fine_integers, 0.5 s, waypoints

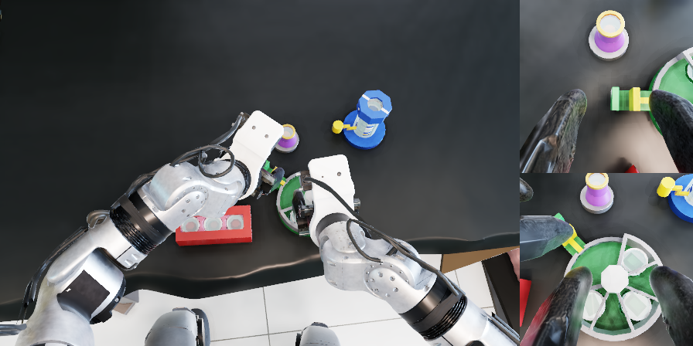R 307 -70 73, 67 16 -72, 23 -97 0, 39. L 352 13 58, 54 -31 -79, -50 -86 0, 44. Camera 91 -8 723, 35 3 -94, 9 -100 0
30727,-6976,7280,-28154,-3237,-11312,3949,35233,1348,5754,27219,-7392,9438,4353

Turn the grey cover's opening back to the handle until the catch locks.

30999,-8990,12669,-28105,-3275,-11280,4010,36069,3361,10886,27220,-7384,9282,4372
